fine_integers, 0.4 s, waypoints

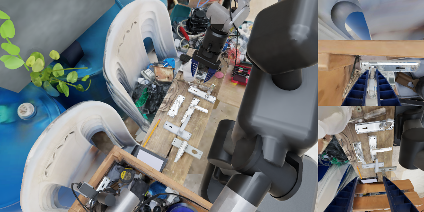R 237 -176 212, 6 41 -91, -97 22 3, 53. L 451 446 134, 47 -1 -88, -15 -99 -7, 15. Camera 196 433 1295, 14 -36 -92, -94 -35 0
23711,-17612,21161,-17385,22008,4112,5277,45055,44587,13365,-30086,2548,-7572,1513

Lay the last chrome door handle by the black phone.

23713,-17610,21169,-17374,22020,4103,5358,41068,41849,29159,-30033,2632,-7596,0
